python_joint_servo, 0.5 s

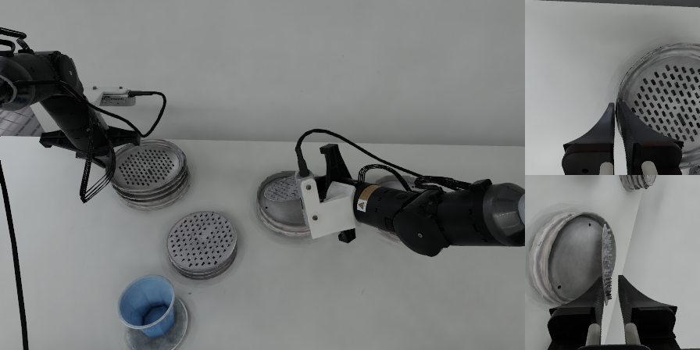R joints 31 106 -46 -6 -22 -86, 395 -57 90, 72 45 -53, 45 28 85, 18. L joints 7 121 -96 -3 55 1, 475 340 71, 26 3 -97, 8 -100 -1, 5. Camera 23 48 496, 70 -3 -71, -1 -100 3
right.servo_j([0.540, 1.847, -0.809, -0.110, -0.375, -1.499])
right.gripper.move(0.018)
left.servo_j([0.117, 2.106, -1.672, -0.050, 0.952, 0.012])
left.gripper.move(0.005)

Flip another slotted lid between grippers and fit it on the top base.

right.servo_j([0.539, 1.847, -0.809, -0.119, -0.375, -1.494])
right.gripper.move(0.076)
left.servo_j([0.117, 2.106, -1.671, -0.050, 0.950, 0.012])
left.gripper.move(0.000)
